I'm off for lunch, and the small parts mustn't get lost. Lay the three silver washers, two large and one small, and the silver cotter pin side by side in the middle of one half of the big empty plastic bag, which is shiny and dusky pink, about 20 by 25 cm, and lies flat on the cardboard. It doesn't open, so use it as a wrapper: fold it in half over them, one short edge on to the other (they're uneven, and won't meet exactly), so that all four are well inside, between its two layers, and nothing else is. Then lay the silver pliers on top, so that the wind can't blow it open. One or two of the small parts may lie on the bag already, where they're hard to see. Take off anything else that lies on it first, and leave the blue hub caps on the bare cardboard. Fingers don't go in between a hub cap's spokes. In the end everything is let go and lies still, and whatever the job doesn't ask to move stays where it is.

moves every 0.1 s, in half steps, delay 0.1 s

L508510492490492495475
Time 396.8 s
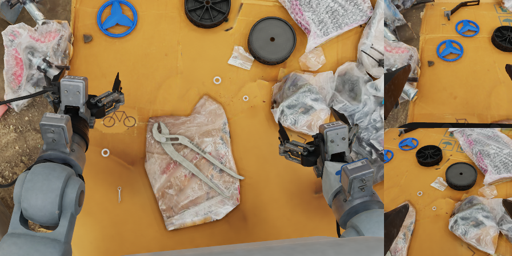C580 R553745301478559578597501526102e598668162 L454744321508556582600499492102e435690171

L517518485480482491475
L539526480471472484482
L552536473461464482500e513532553
L570548462459460478500e456528578
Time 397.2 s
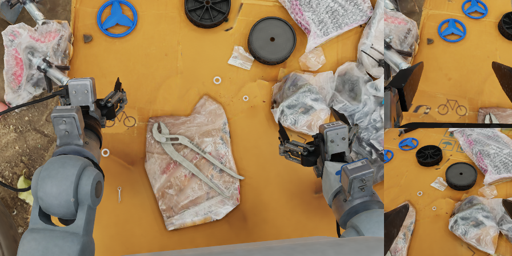C580 R553745301478559578597501526102e598668162 L457750317500570571599491509077e445694174

L579568446453460481500e492534578
L600584433447460479500e568540570
L599580439449460477500
L589574447455462480500
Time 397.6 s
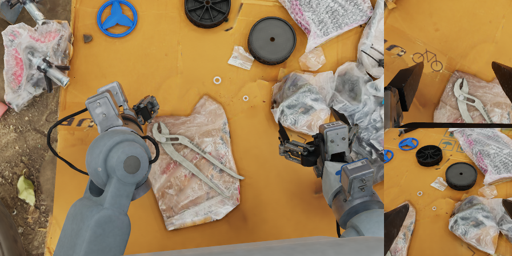C580 R553745301478559578597501526102e598668162 L472763306494590544589485542077e449700187

L577576444455460480500e553518565
L573576446455460482500e498520580
L565572451455462484500
L556562461465470486500
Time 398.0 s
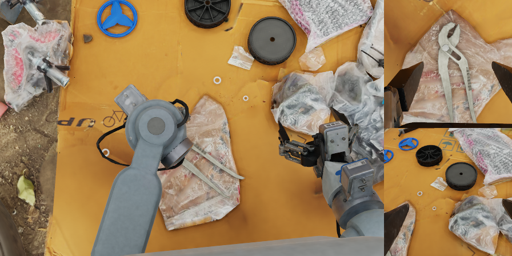C580 R553745301478559578597501526102e598668162 L489778294501599511570491571077e462704199

L542554470472478491500e489506550
L523542481486490497500e472504533
L504532492
L504516494
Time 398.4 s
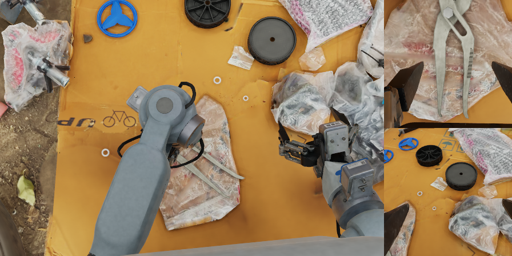C580 R553745301478559578597501526102e598668162 L497788289507600496559499580077e460705208

L502506496e488500505
Le488500505
hold
hold
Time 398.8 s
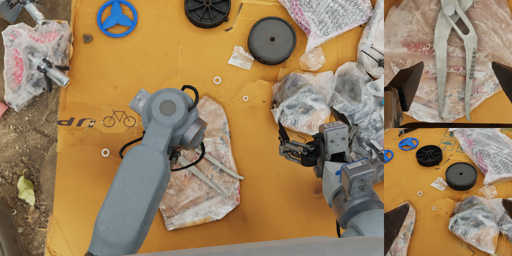C580 R553745301478559578597501526102e598668162 L497789288506600496560500580077e458705208

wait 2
L502512498
L502526496
L500534494e463500518
L498536496e453500526
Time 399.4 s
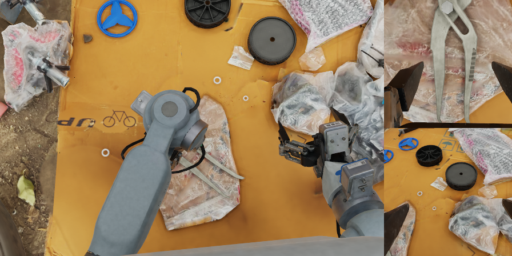C580 R553745301478559578597501526102e598668162 L498792288507600496560499580077e458705208

L494526500
L500516498
L500506498498500500473e465498520
L498502500500500500473e455496526
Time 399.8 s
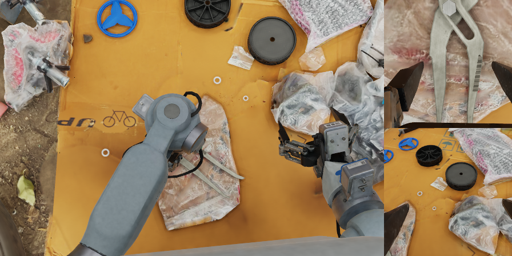C580 R553745301478559578597501526102e598668162 L498797288506600496560499580077e453705212

L494500506502502502466
L500498502500500500480
L500498500500500500473e467494522
L500498500500500500474e456492528
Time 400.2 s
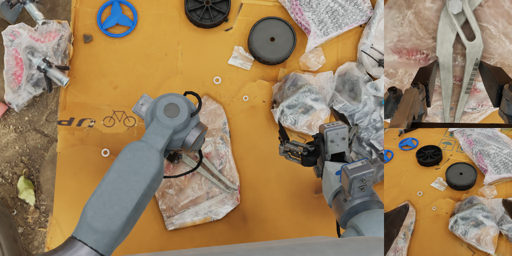C580 R553745301478559578597501526102e598668162 L498797288507600495559500581047e447705215

L498490502500502500474
L500480500500500500474
L502464500
L502454500e450488527
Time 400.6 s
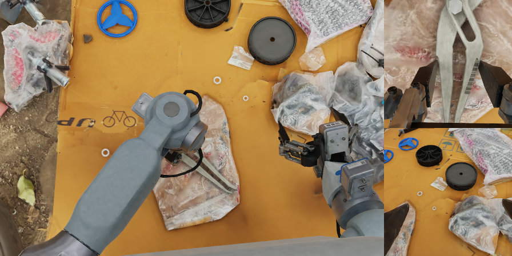C580 R553745301478559578597501526102e598668162 L497795288506600495560500580047e442704218

L502468502e452488530
L498486506
L504496498
L502498496
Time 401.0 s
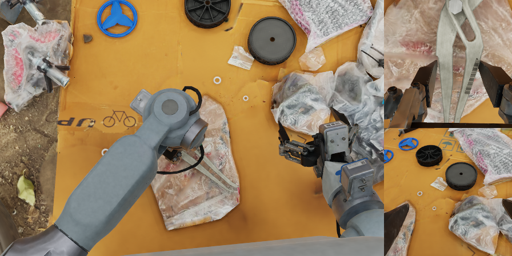C580 R553745301478559578597501526102e598668162 L497790288506600496560500580047e438703220

L500498496
hold
hold
hold
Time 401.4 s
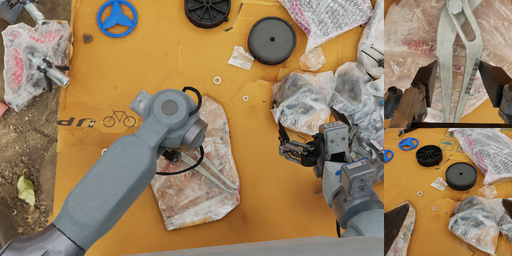C580 R553745301478559578597501526102e598668162 L497790288506600495560500580047e437702221

hold
hold
L491496516500494500490
L480492529500490500490
L463494552500480500490e476490537
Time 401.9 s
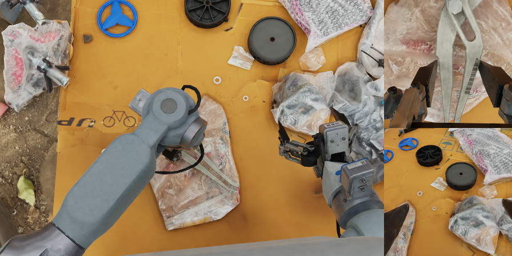C580 R553745301478559578597501526102e598668162 L497789289507600496558500582047e436702222

L453498564500474500490e472486545
L433500587502474504490
L433500595500474502490
L426500606500472500490
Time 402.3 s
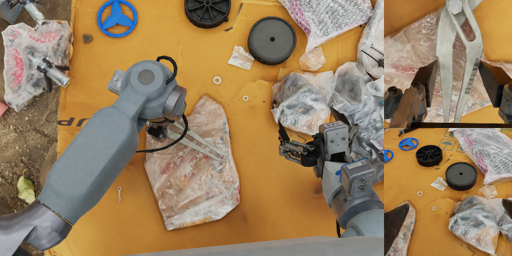C580 R553745301478559578597501526102e598668162 L487789303508600497543500590047e433700231

L424500610500472500490e486476571
L424504606500472502490e486472575
L418508604500474504490
L435524583500478502490
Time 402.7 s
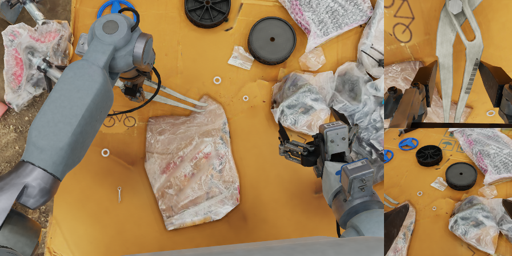C580 R553745301478559578597501526102e598668162 L473789324508600499525499597047e432696244

L448536567500482500490
L468544536498492500490
L477546519e508484536
L490534503e499486524
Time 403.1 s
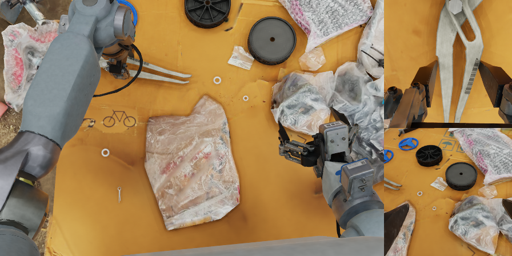C580 R553745301478559578597501526102e598668162 L465795337508600500516498599047e435693253

L492520498
L494508498498500500516
L498502500498500500516
L500500500500500500513
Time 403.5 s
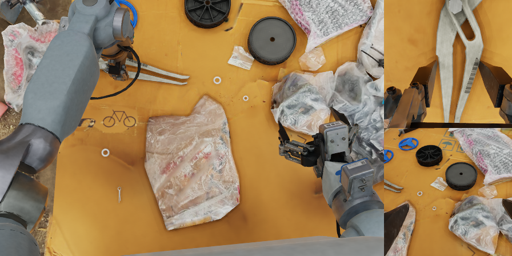C580 R553745301478559578597501526102e598668162 L464799337508600499516499599053e435692256

L498502496
L498504494
L496506494
L496506494
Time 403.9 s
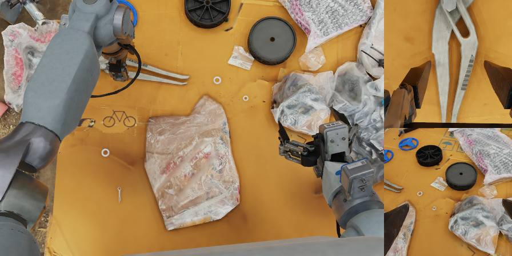C580 R553745301478559578597501526102e598668162 L464798338508600500516499599061e435691256

L498504496
hold
hold
hold
R492510506492500498460 L500486500
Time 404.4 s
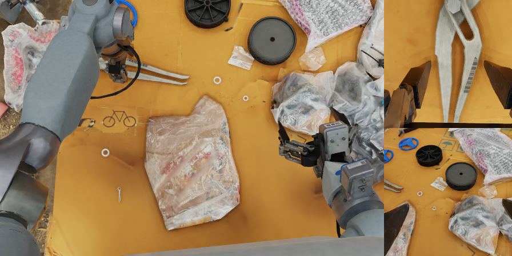C580 R553745301478559578597501526102e598669163 L464799337508600499516499599061e434692256

R483520513482500495460 L500470500
R466528530472500493460 L498442496
R456536540466500492460e485594591 L496424492
R437546559466500492465e628578725 L482416463
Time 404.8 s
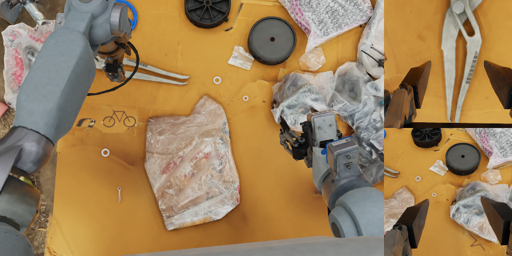C580 R550753303482573566597501525055e598677173 L463791336507600498516500599061e430691253

R428564566464498490478 L469414436502500502500e409484439
R429592560455492482491e631530863 L457432410502500506500e400476427
R433610562447492475500e553518863 L457444402504504506500
R444614573444492469500e490502846 L463460402502506506500
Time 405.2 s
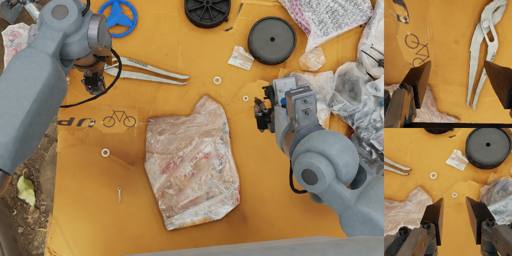C580 R534762312481585549597508524027e611688212 L454776322504600500514500599061e414688241

R449610585446494469500e439482819 L468462416502504506500
R453596596451494471500e405458783 L477470441e440458467
R455582596459496476500e383434742 L482478455502502504500e445456483
R474566577473498481500 L491488477
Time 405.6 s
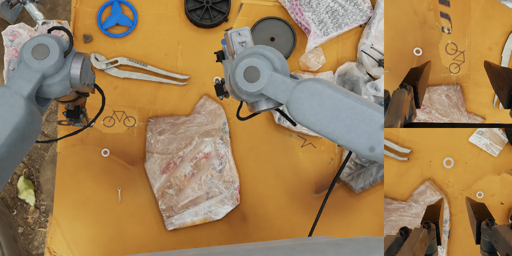C580 R519782321492599512597505526026e602686265 L447770307500600500515500599061e401682230

R491558558483500485500 L506494494
R501546528490500491500 L504498500e485480515
R509532521500500494500e470472538 Le481476519
R508518506e489482521
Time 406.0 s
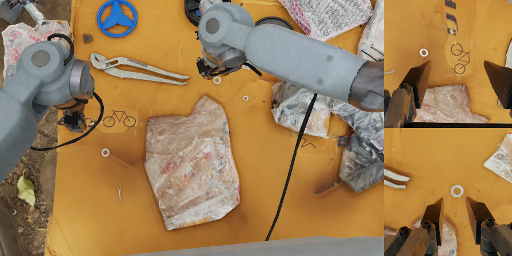C580 R514793330498600500597502526026e585678287 L446769305500600501516499599061e397678230

R506504504
hold
hold
hold
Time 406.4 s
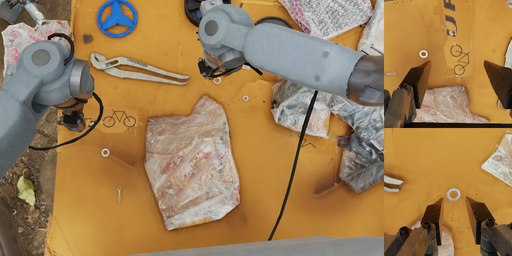C580 R515794331500600501597500526026e584676289 L446769305499600501516499599061e397677231

hold
hold
hold
hold
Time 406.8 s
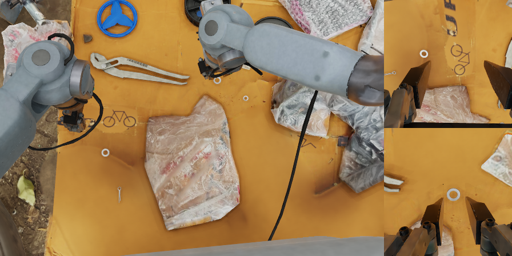C580 R515794331500600501597500526026e584675289 L446769305499600501516499599061e396677231

R500508498
R500516498
R502522496e487486515
R504524494e487482519
R510514503
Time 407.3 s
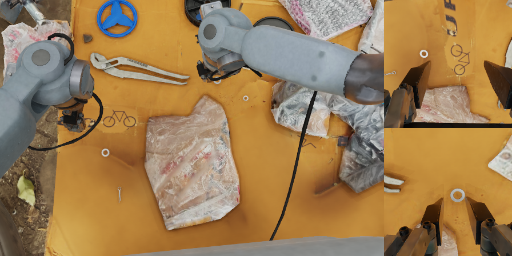C580 R515797330499600500597501525026e583675290 L446769305499600501516499599061e396677231

R506510502
R502508500
R500508500e489480519
R502506498498500500495e489474523
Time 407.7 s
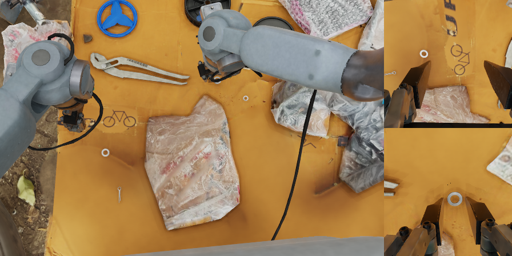C580 R515799330499600501597501525026e581673292 L446769305499600501516499599061e396677231

R506502504500498498495
R508504502500500498493
R504504500500500500495
R502504500500500500494e493484514
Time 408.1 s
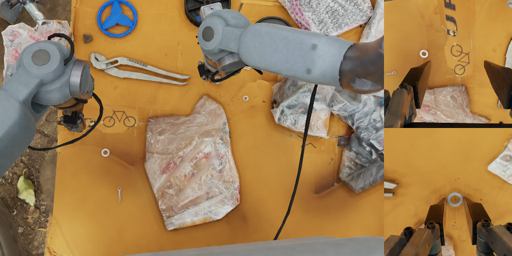C580 R515799330499600500597501526020e580670294 L446769305499600501516499599061e396677231

R502502498e491480518
R504504498500498498492
R504504498500498498492
R502496498500500500493
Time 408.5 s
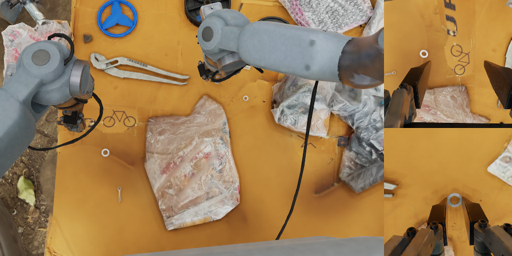C580 R515799330499600500597500526017e579668296 L446769305499600501516499599061e396677231

R502488498
R500474498e507468520
R498462504e507458524
R502474508
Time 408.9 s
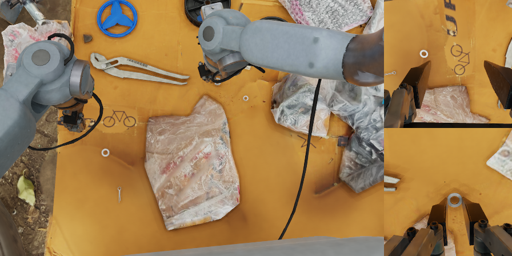C580 R515796329499600500597501526017e580666297 L446769305499600501516499599061e396677231

R504492504
hold
hold
hold
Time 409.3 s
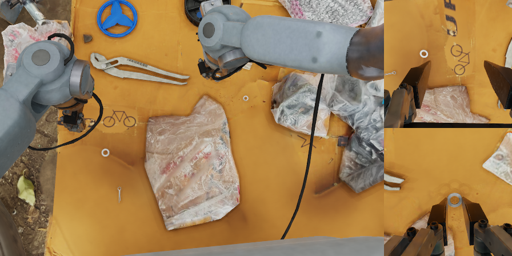C580 R515794330499600500597501526017e581664299 L446769305499600501516499599061e396677231

hold
hold
hold
hold
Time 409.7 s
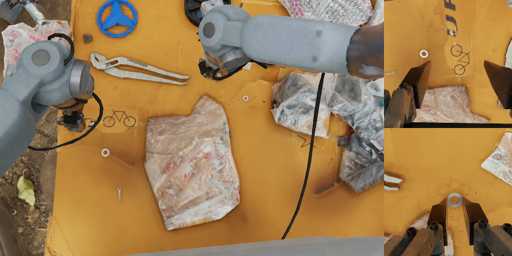C580 R516794330499600500597500526017e581663299 L446769305499600501516499599061e396677231

R495488488
R489476475
R479480451
R469486434
R461496406
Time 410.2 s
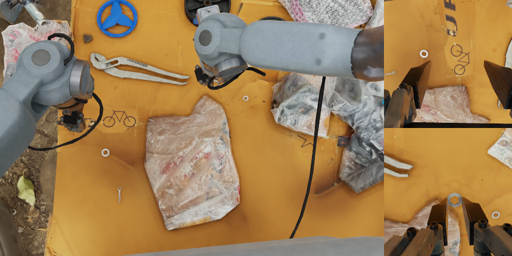C580 R513791324500600501597500526017e583663299 L446769305499600501516499599061e396677231

R456500391
R458506394
R461510404
R478522433
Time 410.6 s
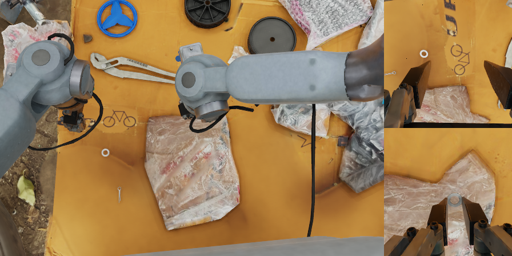C580 R504791305499600501597500525017e582667296 L446769305499600501516499599061e396677231

R484530453e490540471
R495528478e495534474
R499520488
R500510500500502500514
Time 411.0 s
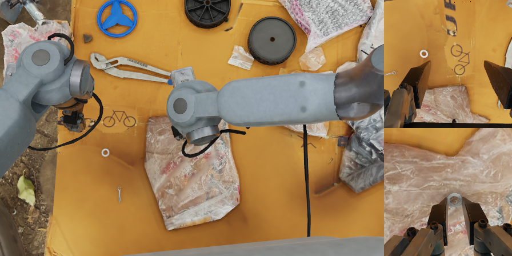C580 R502796297499600500596501526017e580672293 L446769305499600501516499599061e396677231

R500504500500500500508
R500500500500500500505
hold
hold
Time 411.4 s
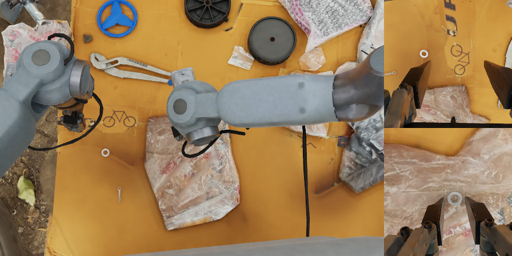C580 R502796297499600500597501526025e580673292 L446769305499600501516499599061e396677231

hold
R504488502500500500495
R508476504500500500495
R527470523
R544472538
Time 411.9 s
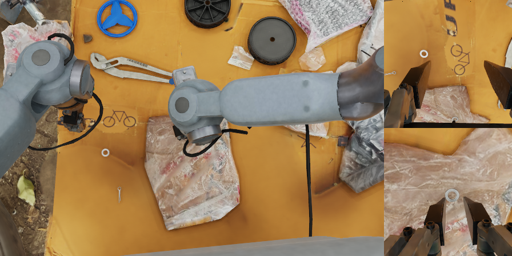C580 R503794298499600500596501526021e582672293 L446769305499600501516499599061e396677231

R571482558e560478497
R583492565e562478493
R588498569
R584498569
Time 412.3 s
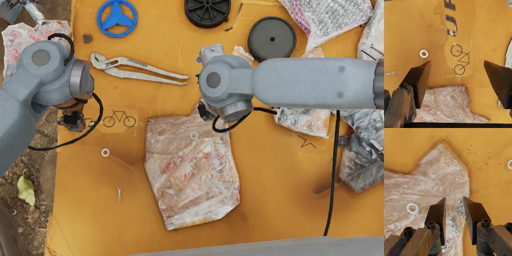C580 R517791308499600500596501527021e593667293 L446769305499600501516499599061e396677231

R571504560
R562512547
R539516526
R525518515
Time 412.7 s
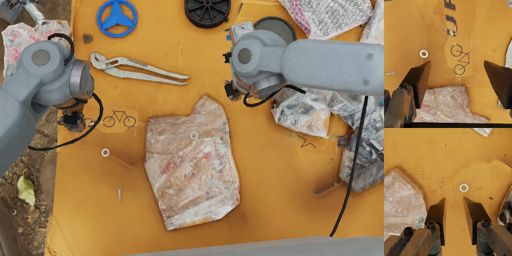C580 R530792318499600500596501526021e599663293 L446769305499600501516499599061e396677231

R510512507e491492510
R506506500e491492510
R504500502
hold
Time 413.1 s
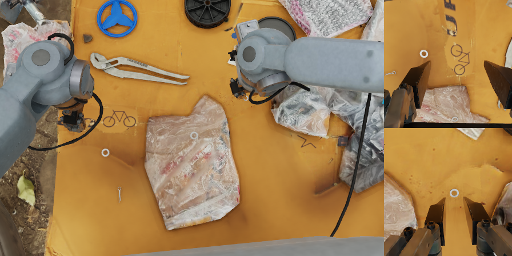C580 R532794319499600500597501526021e599662293 L446769305499600501516499599061e396677231

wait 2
R500508500
R502518498
R502524496
R504526494
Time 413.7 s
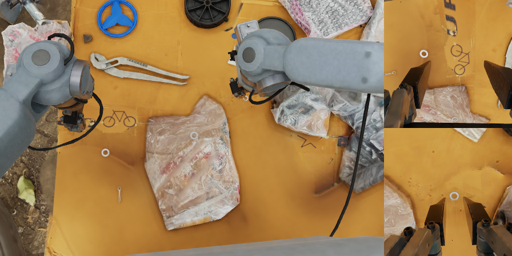C580 R532796320499600501597501526021e598662294 L446769305499600501516499599061e396677231

R502518496e483496509
R502512498e485492513
R504506502
R502506502
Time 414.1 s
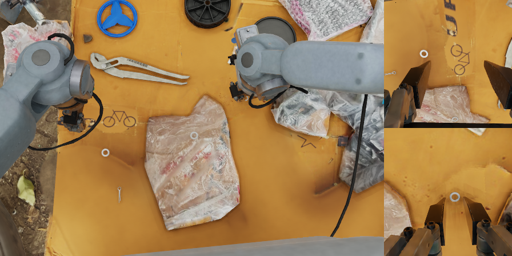C580 R532799319499600500597501526021e596662294 L446769305499600501516499599061e396677231

R500506500500500500494
R500504500500500500494
R502504498500500498493e489490511
Re487488513
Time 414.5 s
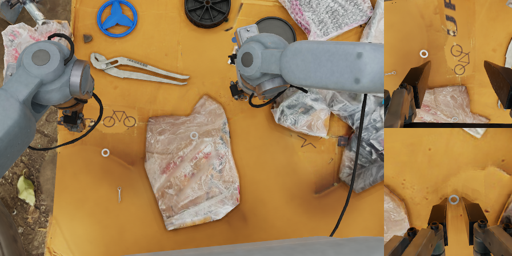C580 R532799319499600501597501526016e595662295 L446769305499600501516499599061e396677231

R500502498500498500495
hold
R502502498500502500495
R502502498500502500495
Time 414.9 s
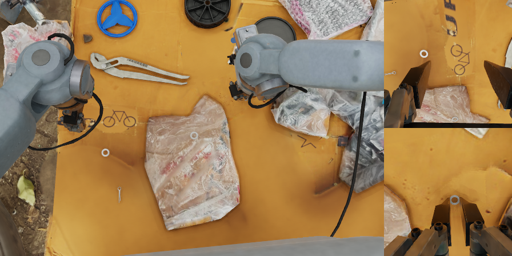C580 R532800319499600501597501526011e594661296 L446769305499600501516499599061e396677231

R502496498e493486512
R502488498500500498504e497480514
R502472502
R494462506
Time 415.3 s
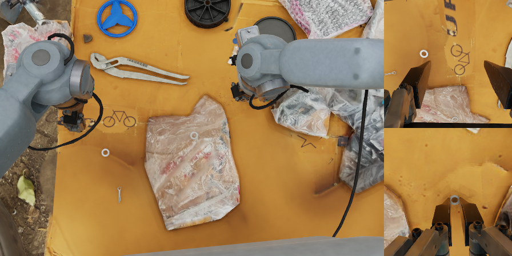C580 R533798318500600500597500525011e594659297 L446769305499600501516499599061e396677231

R496474506
R492488504
R494494502
R496496504
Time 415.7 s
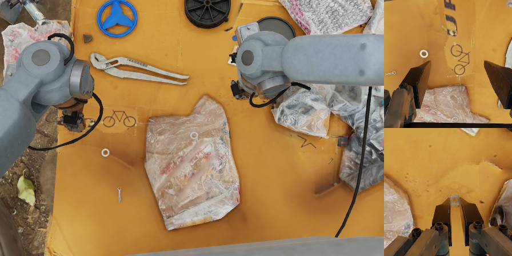C580 R533795318500600500597500526011e595657298 L446769305499600501516499599061e396677231

R496496506
R496496506
R498496504
hold
hold
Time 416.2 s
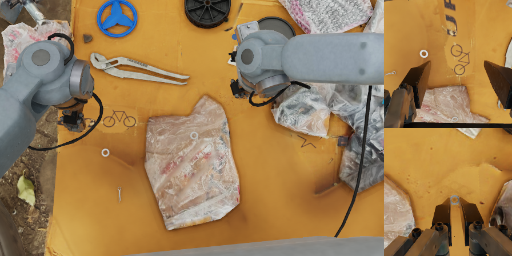C580 R532794319500600501597500526011e595656298 L446769305499600501516499599061e396677231

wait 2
R490490491
R483480485
R462482468
R446488459
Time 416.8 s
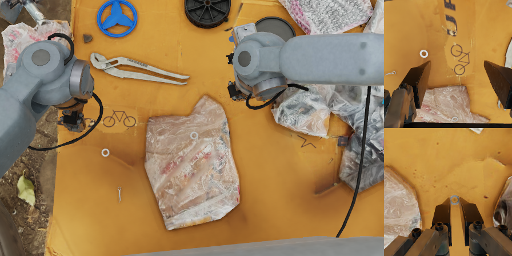C580 R531793317500600501597500525011e595656298 L446769305499600501516499599061e396677231

R425496438
R418500428
R424504430
R433508440e467542484
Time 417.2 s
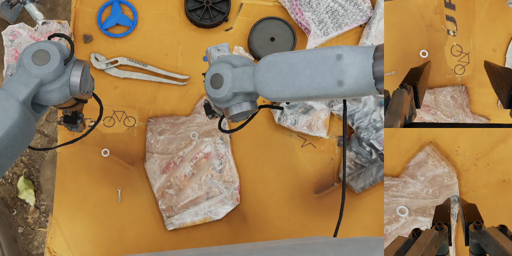C580 R517791306500600501597499525011e589660298 L446769305499600501516499599061e396677231

R454518459e475542481
R466528468
R487526487
R496520496
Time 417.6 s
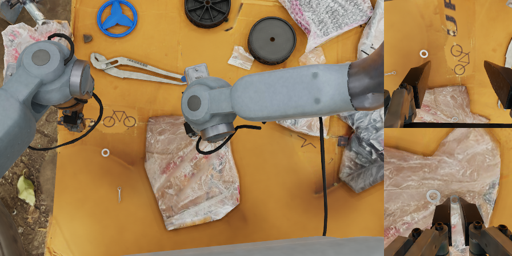C580 R508795298500600501597500526011e583667296 L446769305499600501516499599061e396677231

R502510500500500500514
R502504498498500500509
R500502498498498500505
Re504508492
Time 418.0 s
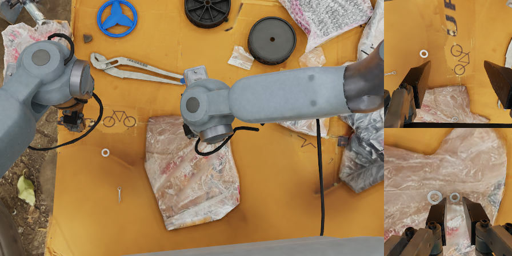C580 R508796298500600500597500526019e582668295 L446769305499600501516499599061e396677231

Re506508492
hold
hold
hold
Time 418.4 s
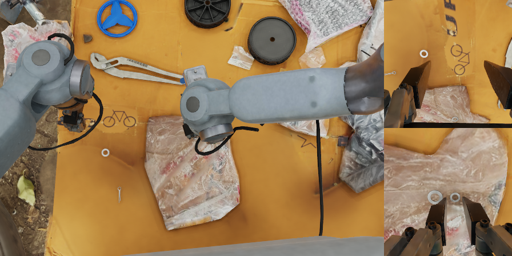C580 R508797298500600500597500526019e583669295 L446769305499600501516499599061e396677231

R500486500 L502508494500514500465
R500474500 L505514488500530500465
R506452502 L505528476500550500475
R512434505 L507538472500564500492e483478509
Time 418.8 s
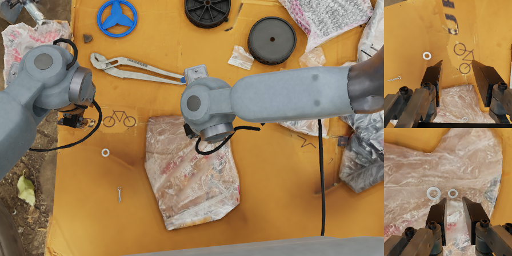C580 R509793297500600500597500526019e585667295 L447771303500600501532499595031e395676231

R542428508e570468496 L510552458498570502500e485480509
R564428509e591464485 L509560452498570502500
R590444509 L511564447498570502500
R592454511 L507564448498570502500
